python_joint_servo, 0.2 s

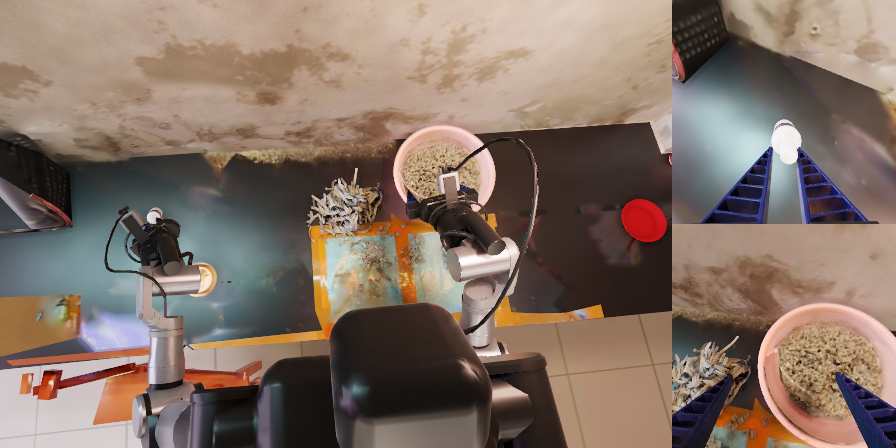R joints -10 -8 -7 -137 -14 86 -93, 437 -227 215, 80 11 -59, 14 -99 1, 103. L joints -2 36 7 -103 4 55 47, 448 506 115, 70 42 -58, 51 -86 0, 25. Camera 141 39 1121, 24 -3 -97, -10 -99 0
right.servo_j([-0.167, -0.137, -0.122, -2.397, -0.250, 1.500, -1.627])
right.gripper.move(0.103)
left.servo_j([-0.035, 0.637, 0.128, -1.791, 0.067, 0.954, 0.812])
left.gripper.move(0.025)

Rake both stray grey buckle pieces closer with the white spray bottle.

left.servo_j([0.060, 0.643, 0.211, -1.849, 0.057, 0.987, 0.772])
left.gripper.move(0.000)
